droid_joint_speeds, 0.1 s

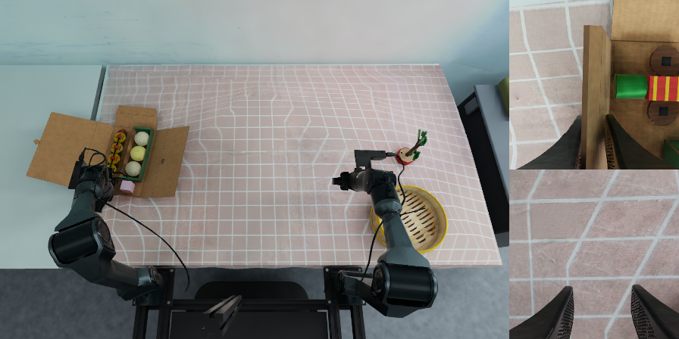R joints -7 82 -50 5 44 -8, 304 -321 106, 31 0 -95, -1 -100 0, 40. L joints 22 99 -55 21 42 -77, 280 476 43, 4 30 -95, 99 -11 1, 13. Camera 6 -21 1016, 35 0 -94, 0 -100 0

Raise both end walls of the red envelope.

[0.00, 0.00, 0.00, 0.00, 0.00, 0.00, 0.60, -0.01, -0.02, 0.00, -0.02, -0.08, 0.01, 1.00]
